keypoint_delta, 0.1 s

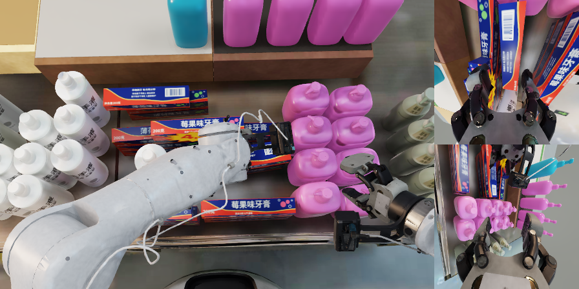R 245 760 146, -53 63 57, -12 -72 68, 68. L 60 922 232, 22 94 26, 16 23 -96, 62. Camera 1127, 0 97 26, 100 0 0

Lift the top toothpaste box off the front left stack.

R502500501500497504501503498 L499504500501501498500498506
